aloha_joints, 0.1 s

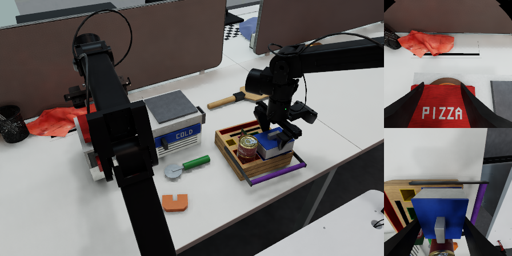R joints 29 111 90 -73 1 126, 301 -125 88, -6 -3 -100, -99 8 6, 70. L joints -2 131 137 -56 -3 -2, 592 288 172, 58 1 -81, 0 -100 0, 69. Camera -113 349 631, 68 -35 -65, -45 -89 0
[-0.029, 2.290, 2.390, -0.978, -0.045, -0.030, 0.79, 0.507, 1.931, 1.572, -1.268, 0.019, 2.199, 0.80]

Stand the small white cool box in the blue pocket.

[-0.029, 2.290, 2.390, -0.978, -0.045, -0.030, 0.79, 0.507, 1.937, 1.572, -1.263, 0.016, 2.199, 0.34]
